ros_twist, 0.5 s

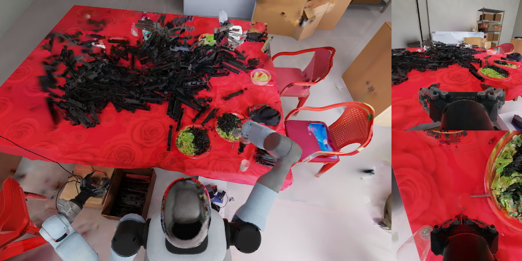R 534 -336 11, 0 0 -100, 94 -35 0, 4. L 298 447 213, 89 -37 -27, -38 -92 0, 104. Camera -90 -8 1246, 55 -2 -84, 0 -100 3

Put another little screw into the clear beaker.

right_twist: {linear: {x: -0.020, y: -0.002, z: 0.100}, angular: {x: -0.01, y: 0.00, z: -0.08}}
right_gripper: {position: 0.001}
left_twist: {linear: {x: 0.000, y: 0.000, z: 0.000}, angular: {x: 0.00, y: 0.00, z: 0.00}}
left_gripper: {position: 0.104}
